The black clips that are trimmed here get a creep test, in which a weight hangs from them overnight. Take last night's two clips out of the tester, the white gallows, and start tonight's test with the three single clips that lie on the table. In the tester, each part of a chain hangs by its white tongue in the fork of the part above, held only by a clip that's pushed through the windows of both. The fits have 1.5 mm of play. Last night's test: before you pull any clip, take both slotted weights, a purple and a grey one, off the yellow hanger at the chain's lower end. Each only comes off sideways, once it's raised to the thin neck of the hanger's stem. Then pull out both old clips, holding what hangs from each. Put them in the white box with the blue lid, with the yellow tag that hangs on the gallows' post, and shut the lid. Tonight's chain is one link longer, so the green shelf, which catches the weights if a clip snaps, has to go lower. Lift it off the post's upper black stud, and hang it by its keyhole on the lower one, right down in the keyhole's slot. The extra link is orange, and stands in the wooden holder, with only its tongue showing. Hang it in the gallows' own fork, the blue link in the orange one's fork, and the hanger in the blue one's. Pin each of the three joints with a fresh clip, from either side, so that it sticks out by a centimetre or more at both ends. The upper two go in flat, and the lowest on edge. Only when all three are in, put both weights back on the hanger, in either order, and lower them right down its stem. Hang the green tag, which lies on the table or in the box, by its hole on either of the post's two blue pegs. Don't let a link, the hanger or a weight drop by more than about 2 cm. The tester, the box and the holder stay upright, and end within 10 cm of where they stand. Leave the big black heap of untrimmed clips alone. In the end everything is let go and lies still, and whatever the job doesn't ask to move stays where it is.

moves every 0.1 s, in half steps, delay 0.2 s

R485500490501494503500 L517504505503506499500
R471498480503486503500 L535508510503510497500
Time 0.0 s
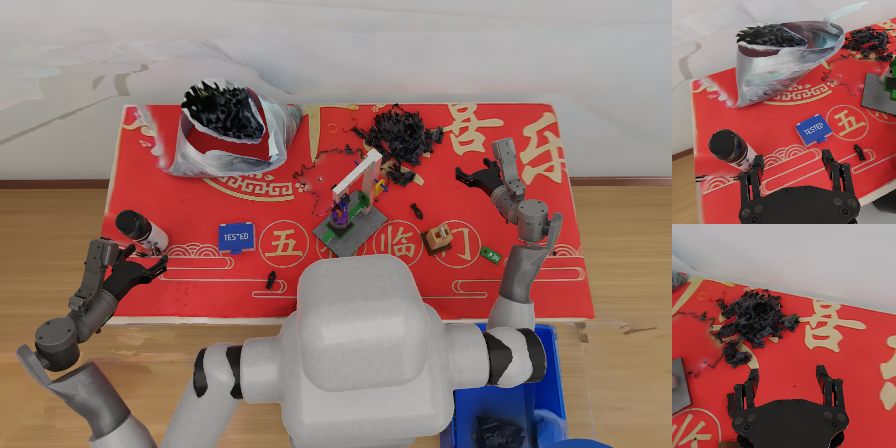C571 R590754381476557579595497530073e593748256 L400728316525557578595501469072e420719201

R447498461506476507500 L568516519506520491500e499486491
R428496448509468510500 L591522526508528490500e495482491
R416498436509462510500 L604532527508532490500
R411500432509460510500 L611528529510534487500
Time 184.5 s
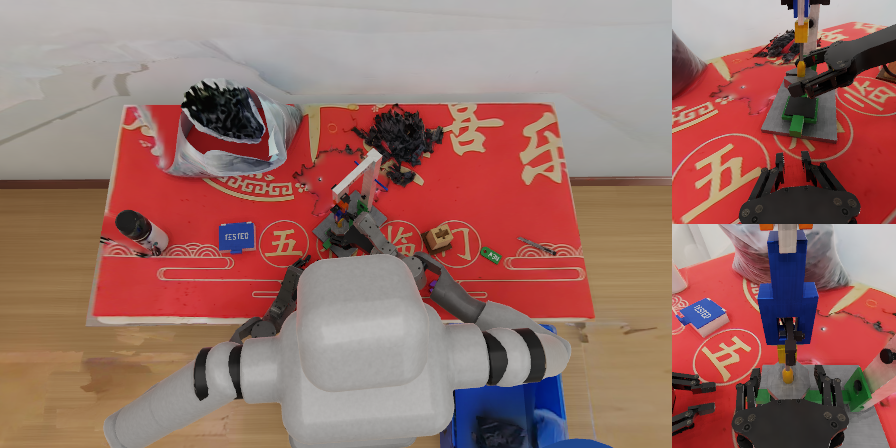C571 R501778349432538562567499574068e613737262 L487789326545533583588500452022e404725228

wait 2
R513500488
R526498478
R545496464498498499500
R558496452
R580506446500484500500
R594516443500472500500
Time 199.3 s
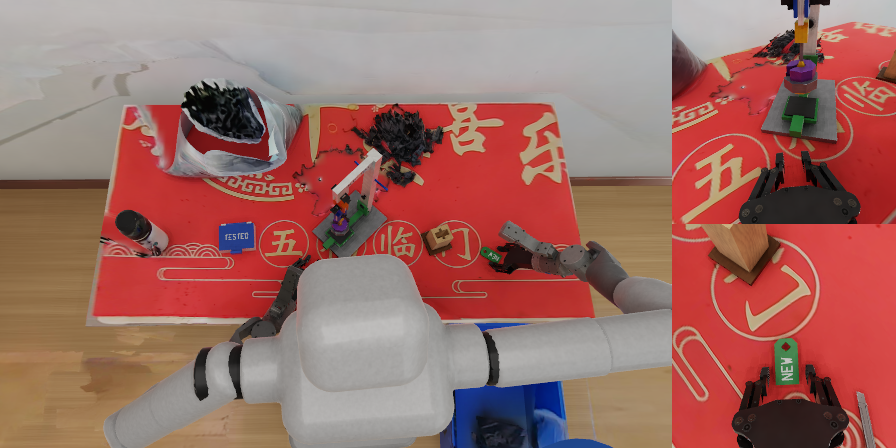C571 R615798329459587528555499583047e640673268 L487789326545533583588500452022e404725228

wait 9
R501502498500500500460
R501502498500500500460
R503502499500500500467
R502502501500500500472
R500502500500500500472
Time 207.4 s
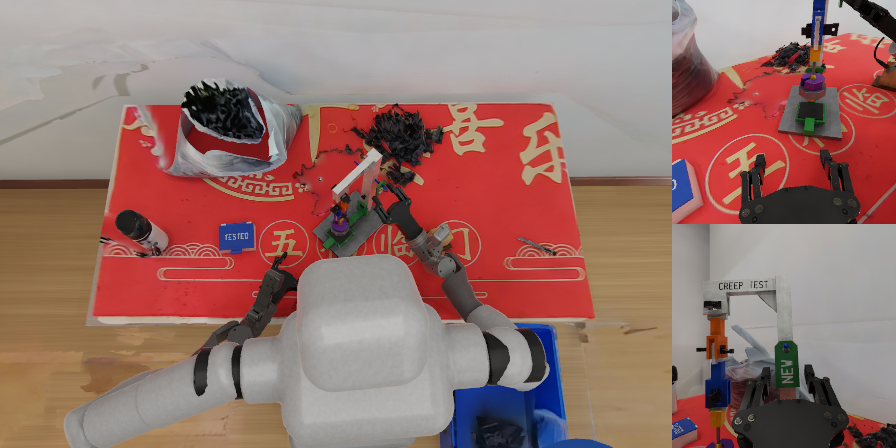C571 R529744359439449561571499570044e602744255 L475779322548530582586499450069e393708231

R549508453 L479482487500504500500e484452528
R553488448 L490492492
R552464445e534464436 L497500497
R549458448e524466434
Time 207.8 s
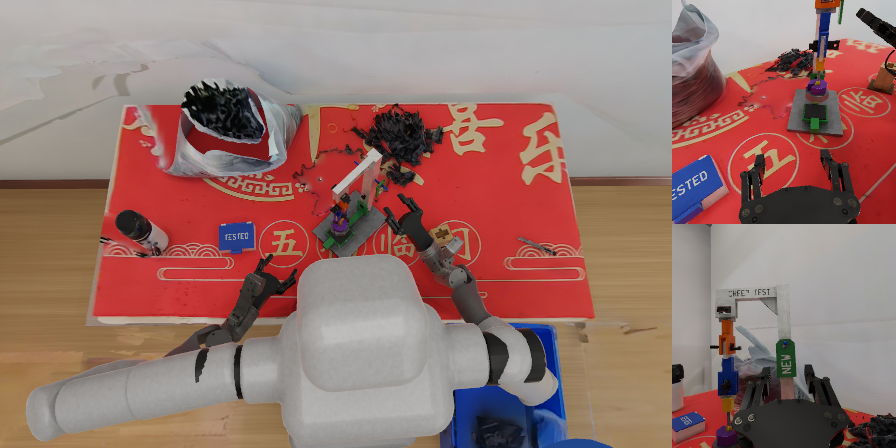C571 R537745351440448561572500570044e605741247 L468772319550529581585499448069e386694239

R546464454
R532476468
R519484480
R508492490e492498482
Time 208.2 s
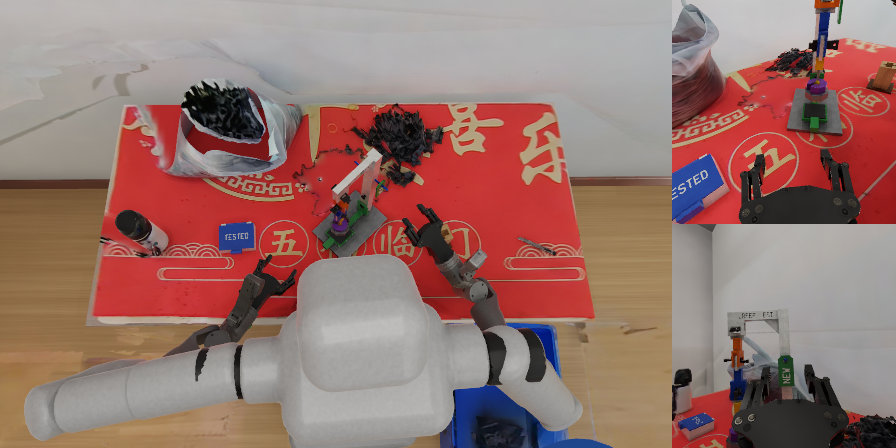C571 R547737342440449561572500570044e610735237 L468772319550529581585499447069e386693239

R501496496e486506486
hold
hold
hold
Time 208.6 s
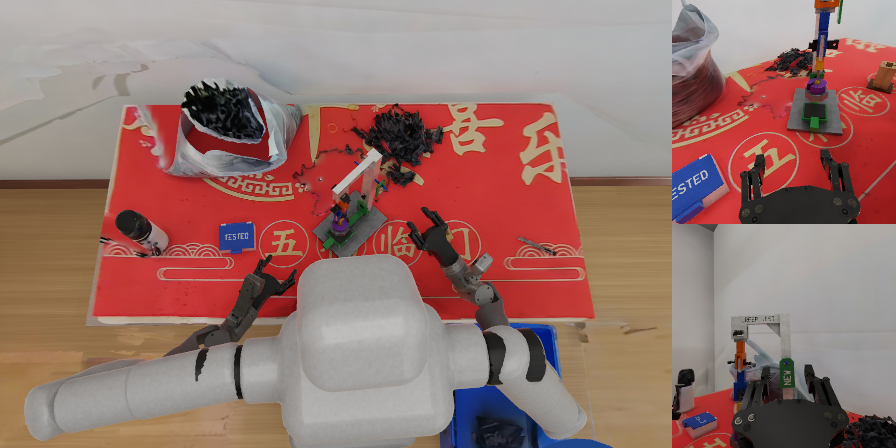C571 R548736340440449561571499570044e611733234 L468773319550529581585499447069e386693239

hold
hold
hold
hold
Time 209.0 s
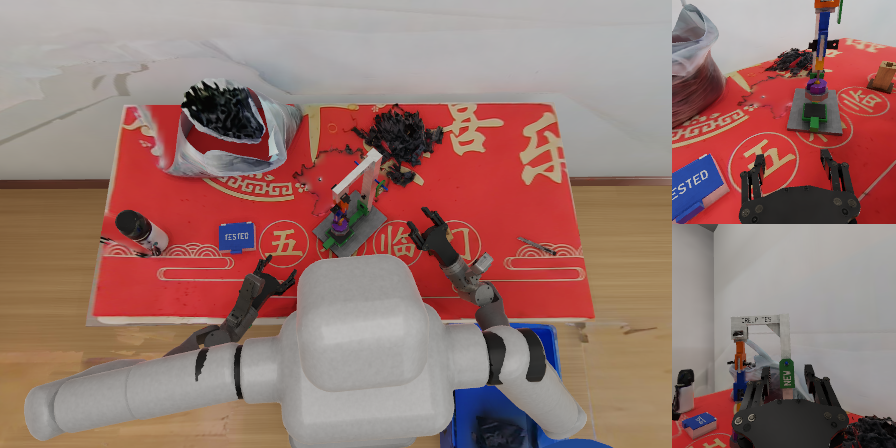C571 R548736340440449561571499570044e611733234 L468773319550529581585499447069e386693239

hold
hold
hold
hold
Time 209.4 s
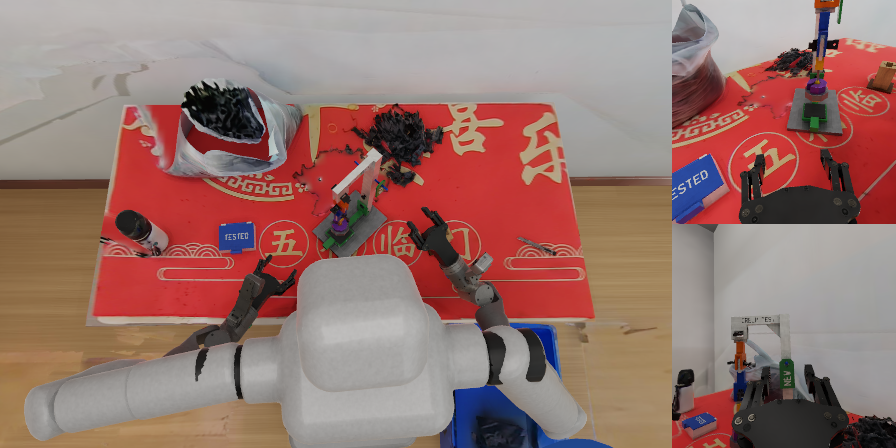C571 R548736340440449561571499570044e611733234 L468773319550529581585499447069e386693239

hold
hold
hold
hold
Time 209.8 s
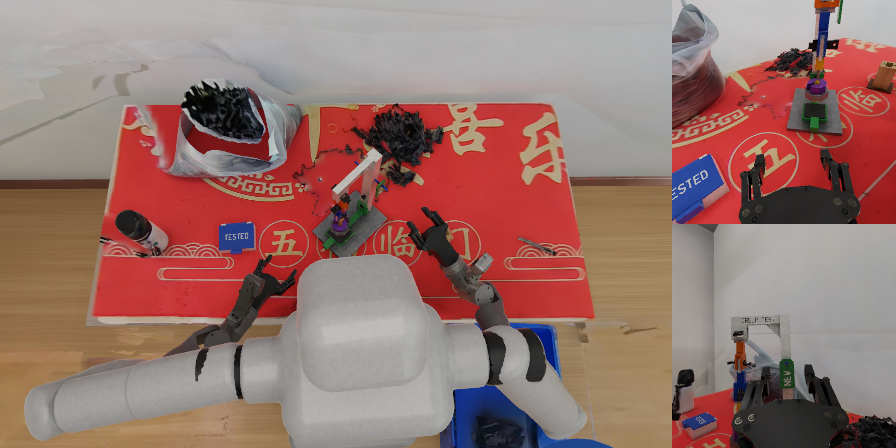C571 R548736340440449561571499570044e611733234 L468773319550529581585499447069e386693239

done
